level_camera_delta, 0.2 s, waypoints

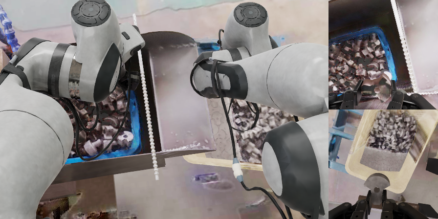R 181 1077 456, 2 100 0, 30 -1 -95, 20. L -125 966 389, 1 100 0, 99 -1 -14, 50. Camera 1855, 0 95 33, 100 0 0

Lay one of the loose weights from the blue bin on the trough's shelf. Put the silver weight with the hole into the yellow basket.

R534501485500498503480 L522489500501496501459
